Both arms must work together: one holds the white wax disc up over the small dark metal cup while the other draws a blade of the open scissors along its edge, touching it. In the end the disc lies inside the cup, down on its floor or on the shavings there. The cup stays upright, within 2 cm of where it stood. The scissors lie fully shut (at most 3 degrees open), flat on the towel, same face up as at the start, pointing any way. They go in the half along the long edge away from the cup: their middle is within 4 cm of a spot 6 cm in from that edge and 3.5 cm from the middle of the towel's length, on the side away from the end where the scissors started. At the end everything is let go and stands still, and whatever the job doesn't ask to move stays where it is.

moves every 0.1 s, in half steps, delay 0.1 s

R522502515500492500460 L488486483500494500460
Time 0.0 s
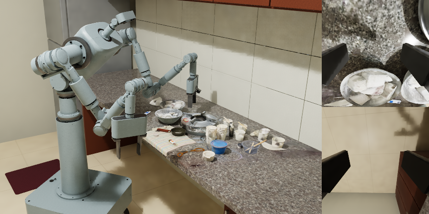C520 R467680594494600499588506547088e431665638 L551688786500600500469500405088e491667811

R546504535501482497460 L478472467500488500460
R573506557503470497476 L461468437500484500473
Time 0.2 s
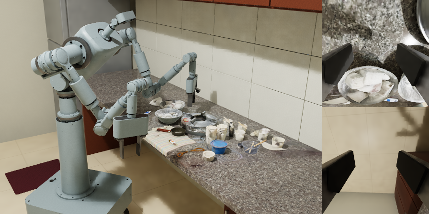C520 R470680596494600498586506550061e431664639 L549686784500600499473499404062e491667808

R594508573504462499494e514492497 L447468415500478500491
R600508579502460499500e516492486 L438482403500476500495
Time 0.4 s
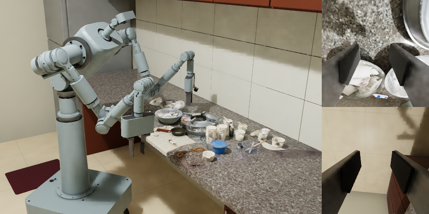C520 R479681603495600499579505561049e433663640 L544682777500600500480500402048e489666801

R598508574501460497500 L435496400500476500500
R599508577503460497500 L433502399500478500500
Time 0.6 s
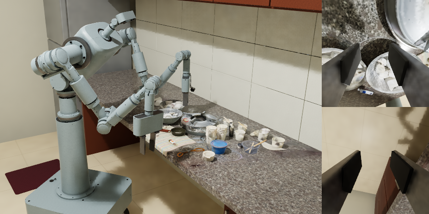C520 R490683611495600498569505572048e435662639 L538680766500600499490499400046e485666791

R599506577502460499500e537474485 L433502401500478500500e456500441
R602504579502460499500e541470471 L433502401501478502500e461498448
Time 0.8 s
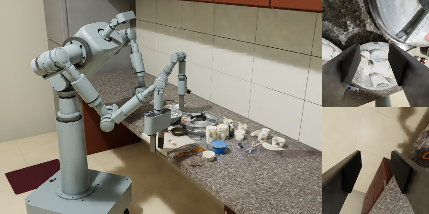C520 R501684619496600498557504582047e439659640 L531680755501600499500499400045e480667783

R601504575501460497500 L433500401501478502500
R601506575503460497500 L433500401500476500500
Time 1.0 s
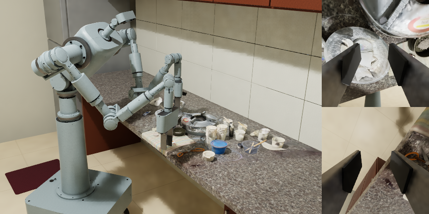C520 R512685627497600498544504589047e443655637 L524680745500600499509499400045e475666777

R599504577504460499500 L433502401500476500500e472492461
R597506578502462499500e560434477 L434512402500478500500e494498489
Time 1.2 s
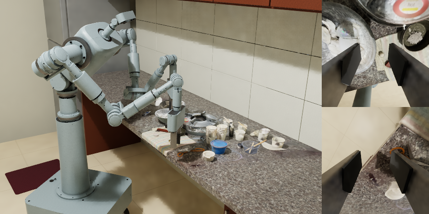C520 R523686635498600498530503595047e449650637 L516680733500600499519499402045e471665771

R599502577501462497500e565422473 L440524413502480499500
R597514570501460497500 L444544418503478501500
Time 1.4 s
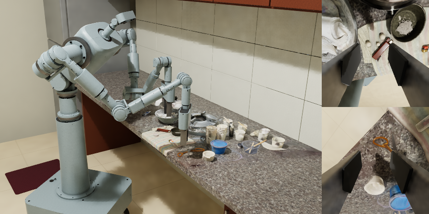C520 R536688645499600498512502599047e457641636 L508683721500600500530500405045e469665769

R590528568502460499500 L444560420503476501500e491506503
R570530556502468499500 L455552437500482500500e496506506
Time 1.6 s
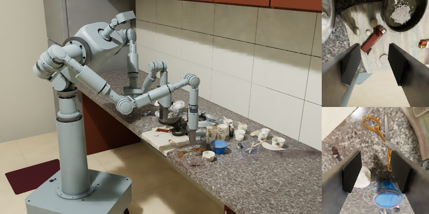C520 R544691651499600499500501600047e462634636 L503687713500600499537499407045e468665769

R548532540502476499500e537428504 L468542456502488499500
R531522529502486499500e526446495 L479528471502490499500
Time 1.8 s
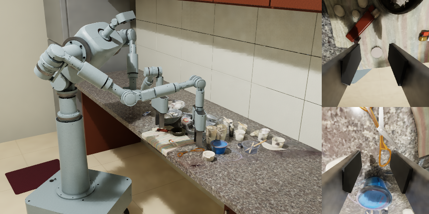C520 R551695657500600499489501599047e466626638 L499692707500600499543499410045e467666769

R519512512500492500500 L488518483e518500509
R510504509 L495508493e522498509
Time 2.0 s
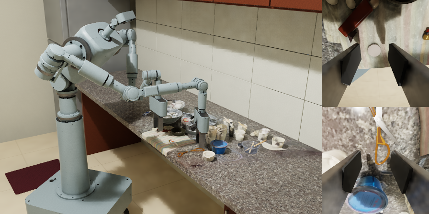C520 R553698658500600499485501599047e469621638 L497695704499600499546499411045e467666769

R503496509
R503496508
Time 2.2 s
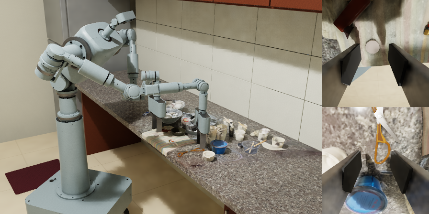C520 R554698658499600499484501599047e469619639 L496696703500600499545499411045e468666770

R501496508
R501496508
R503496508
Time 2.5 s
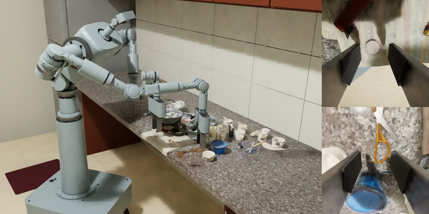C520 R554698658500600499483501599047e470619639 L496696703500600499546499411045e468666770

R501496504
hold
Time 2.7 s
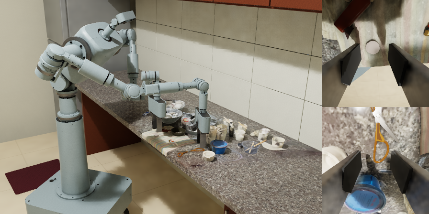C520 R554698659500600499483501599047e470619639 L496696703500600499546499411045e468666770

hold
hold
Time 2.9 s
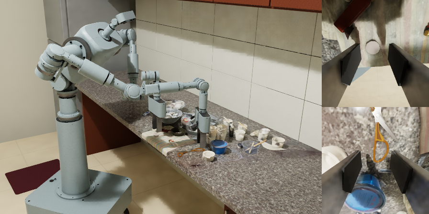C520 R554698659500600499483501599047e470619639 L496696703500600499545499411045e468666770

hold
R498506505500504500500 L501506502
R494512508500508500500 L501512504
R491524510 L504524505
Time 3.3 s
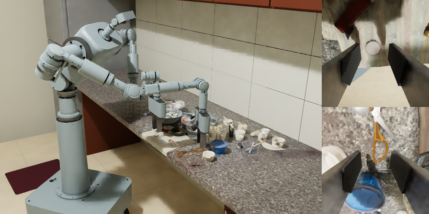C520 R554698660500600499486501599047e469620639 L496696703500600499545499411045e468666771

R491534510 L504534505e525506529
R496526506e501500485 L501526504e531504527
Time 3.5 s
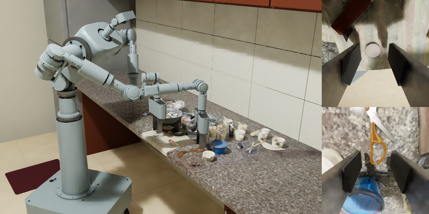C520 R553701660500600500486500599047e469621639 L497699704500600499546499411045e469667773

R498514501e506490481 L504516505
R498508494 L501506502
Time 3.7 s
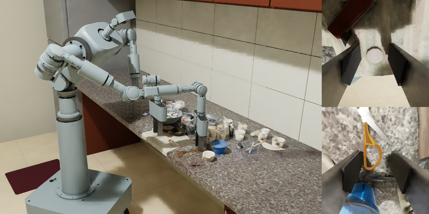C520 R553704662500600500486500599047e469621638 L497702705500600500546500411045e472667775

hold
hold
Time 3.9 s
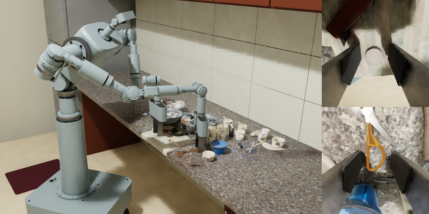C520 R553704661500600500486500599047e469621638 L497702704500600500546500411045e472667776

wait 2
R500502500 L500502500
R502504499 L499504498
R502506499 L498508501
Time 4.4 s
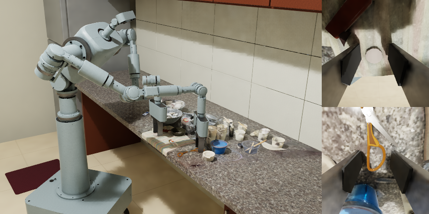C520 R553705661500600500486500599047e469620638 L497702704500600499546500411045e472667776

R500504500 L498508501
R500504500e502494489 L500504500e513498506
